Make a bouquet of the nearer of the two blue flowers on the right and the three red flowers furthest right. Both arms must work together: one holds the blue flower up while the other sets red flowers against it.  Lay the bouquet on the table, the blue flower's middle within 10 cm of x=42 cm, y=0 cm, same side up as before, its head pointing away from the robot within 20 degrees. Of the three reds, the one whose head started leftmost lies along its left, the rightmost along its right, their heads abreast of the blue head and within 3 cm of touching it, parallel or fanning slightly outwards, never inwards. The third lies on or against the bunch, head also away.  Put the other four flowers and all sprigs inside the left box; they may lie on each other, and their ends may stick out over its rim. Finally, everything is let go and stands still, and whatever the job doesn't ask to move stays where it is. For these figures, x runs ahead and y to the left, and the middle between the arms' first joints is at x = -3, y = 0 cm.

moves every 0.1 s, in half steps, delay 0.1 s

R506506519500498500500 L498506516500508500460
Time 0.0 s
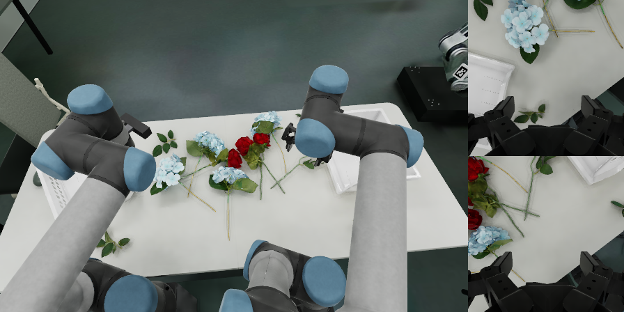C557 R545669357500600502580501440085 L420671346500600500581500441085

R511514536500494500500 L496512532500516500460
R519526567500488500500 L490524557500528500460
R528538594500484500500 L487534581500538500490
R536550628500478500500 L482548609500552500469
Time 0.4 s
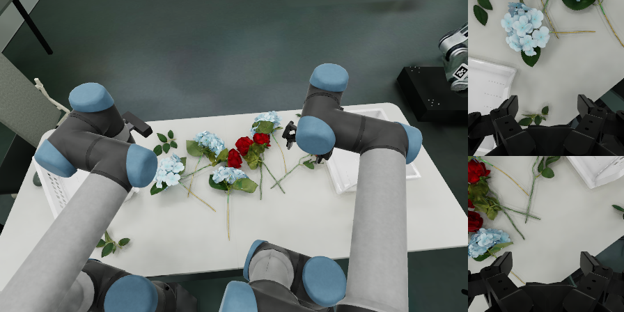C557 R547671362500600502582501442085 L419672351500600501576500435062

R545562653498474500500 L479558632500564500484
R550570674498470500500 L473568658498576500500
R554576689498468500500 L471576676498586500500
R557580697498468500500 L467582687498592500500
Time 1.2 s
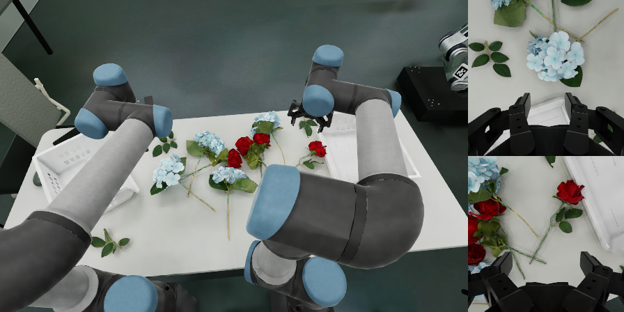C557 R559686405500600501593500464085 L413688390500600501520500402045

R558584703498466500500 L466590699498596500500
R558586703500466500500 L466590699498596502500
R558586703500466502500 L466590699498598502500
R558586703498466502500 L468596685500590500500
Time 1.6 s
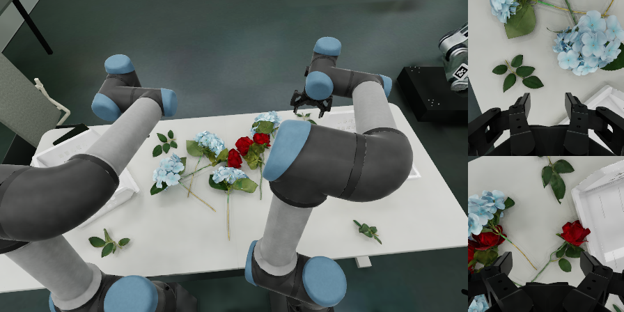C557 R567696429500600501597500477085 L409698415500600500479500402045

R558586703498466500500 L469602671500584500500
R555592695498466500500 L474614634500566500500
R553600684498468500500 L481622600500550500500
R541614649498474500500 L486614563498532500500
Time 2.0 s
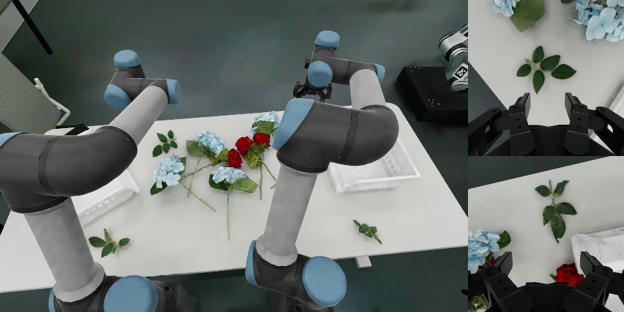C557 R574705454500600501600500491085 L406710434500600501449501414045

R531624615498480500500 L491604537498520500500
R518618575498486500500 L493576519498510500500
R510610544498492500500 L497552508
R503580523 L498532502
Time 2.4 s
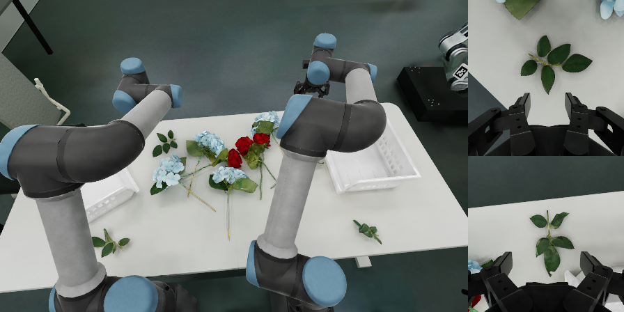C557 R578719467500600500600500499085 L405720439500600500442500418045

R501554510 L498520498
R497532504 L498514498
R498520500 L499512496
R496512499 L499510496
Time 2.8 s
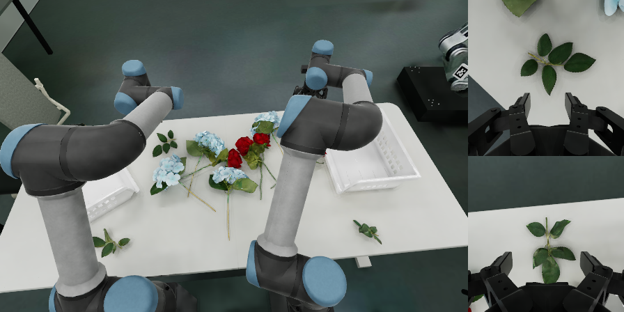C557 R578725468500600500600500500085 L405722439500600500442500419045

R496508497 L499508496
R498502498 L498504498
hold
hold
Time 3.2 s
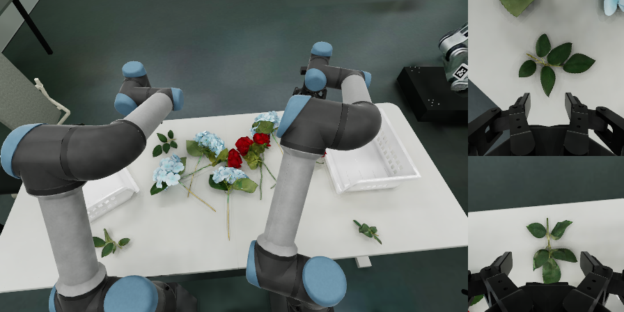C557 R578726468500600500600500500085 L405723439500600500442500419045

R500496498
R500496498
R500496498
R500496500
R500496500
R502494500
R502494500
R502496502
R502496502
